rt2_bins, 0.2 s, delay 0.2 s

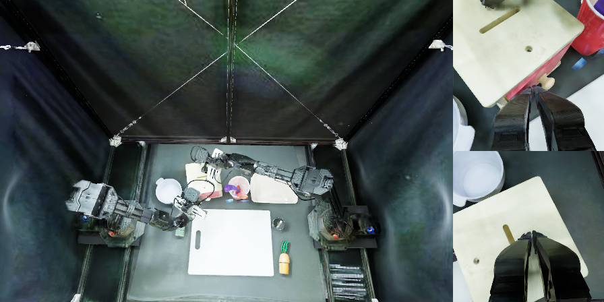R 223 111 123, 10 62 -78, 98 -21 -3, 0. L 103 121 82, 66 -39 -64, -47 -88 5, 0. Camera -204 6 1203, 44 0 -90, 1 -100 1

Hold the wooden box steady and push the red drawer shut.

0 128 128 127 128 128 128 255 128 128 128 128 128 128 255
